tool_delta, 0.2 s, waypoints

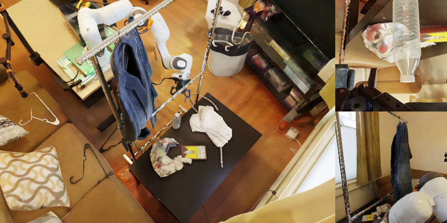R 89 1629 915, -17 57 -80, 98 0 -21, 89. Camera 1827, 0 89 46, 100 0 0

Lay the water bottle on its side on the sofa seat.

R501500513501500500500
